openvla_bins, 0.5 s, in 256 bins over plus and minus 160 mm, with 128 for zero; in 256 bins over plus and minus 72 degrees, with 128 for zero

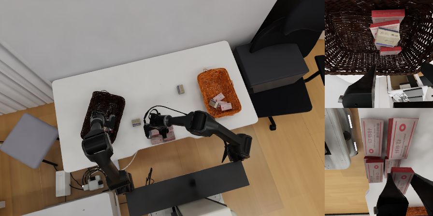R 10 114 1393, 20 23 95, -26 -92 28, 38. L -368 95 1325, -32 20 93, -15 95 -26, 92. Camera 1428, 0 -29 -96

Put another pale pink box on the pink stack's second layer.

130 131 139 123 126 126 0 114 131 154 120 138 125 237
